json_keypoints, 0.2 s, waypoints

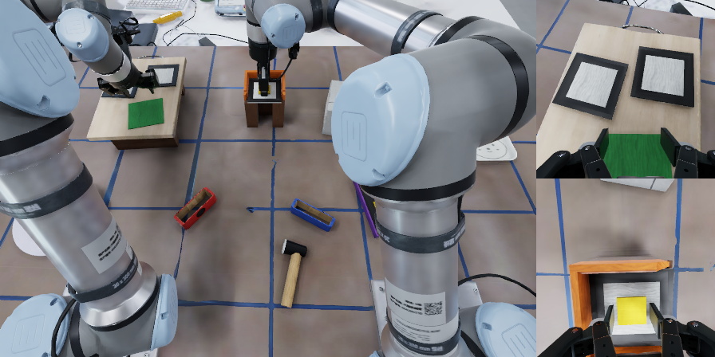R 658 29 127, 0 0 -100, -100 -2 0, 44. L 609 383 155, 45 12 -88, 25 -97 0, 62. Camera 4 -2 725, 49 2 -87, 2 -100 -1
{"right": {"points": [658.7, 28.1, 246.9, 690.3, 29.2, 126.8, 626.4, 27.9, 127.0]}, "left": {"points": [554.2, 368.4, 260.8, 618.9, 343.2, 154.6, 598.1, 422.7, 154.9]}}

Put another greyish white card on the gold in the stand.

{"right": {"points": [658.8, 28.3, 250.7, 690.4, 29.3, 130.6, 626.6, 27.9, 130.8]}, "left": {"points": [554.1, 368.6, 260.5, 618.7, 343.4, 154.4, 598.1, 422.5, 154.5]}}
